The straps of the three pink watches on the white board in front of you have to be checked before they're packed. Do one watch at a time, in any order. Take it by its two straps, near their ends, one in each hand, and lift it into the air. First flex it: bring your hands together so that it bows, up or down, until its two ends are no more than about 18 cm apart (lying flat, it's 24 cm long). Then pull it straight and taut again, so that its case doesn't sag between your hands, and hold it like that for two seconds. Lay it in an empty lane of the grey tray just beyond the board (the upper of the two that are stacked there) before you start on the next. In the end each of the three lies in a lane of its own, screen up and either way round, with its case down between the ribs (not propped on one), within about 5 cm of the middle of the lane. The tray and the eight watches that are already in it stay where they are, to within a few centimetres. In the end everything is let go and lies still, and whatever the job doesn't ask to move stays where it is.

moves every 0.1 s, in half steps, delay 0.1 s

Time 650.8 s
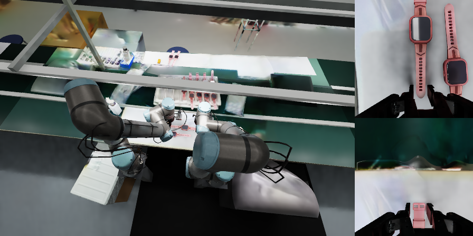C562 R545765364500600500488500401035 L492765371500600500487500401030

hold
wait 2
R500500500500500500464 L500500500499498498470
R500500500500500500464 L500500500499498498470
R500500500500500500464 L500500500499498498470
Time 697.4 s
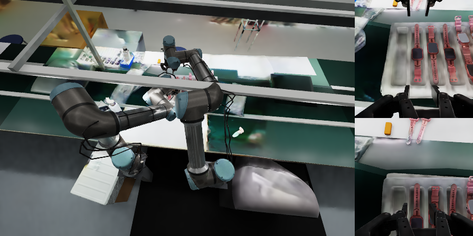C562 R491728472500599514600500498045 L490731420501592540600500498046

hold
hold
hold
hold
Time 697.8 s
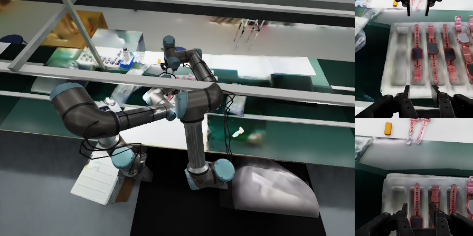C562 R491728472500599515600500498045 L490731420501592540600500498046

hold
hold
hold
hold
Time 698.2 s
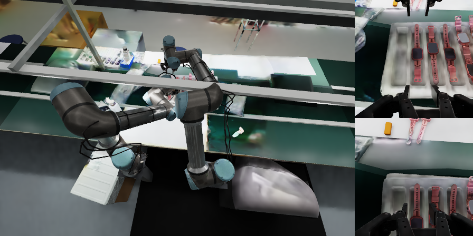C562 R491728472500599514600500498045 L490731420501592540600500498046

done
